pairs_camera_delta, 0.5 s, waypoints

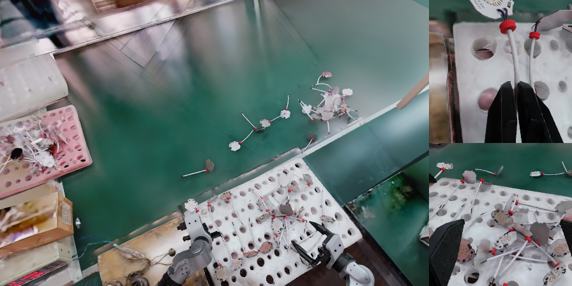R 274 280 741, -63 -47 61, 75 -56 35, 82. L -39 288 852, 1 -18 98, 92 -38 -8, 3. Camera 953, 0 -54 -84

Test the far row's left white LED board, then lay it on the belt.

R: position x=+0 y=+0 z=+0 | L: position x=-30 y=+25 z=-16 rotation rx=+2.9 ry=+7.8 rz=+21.1 grip=-3
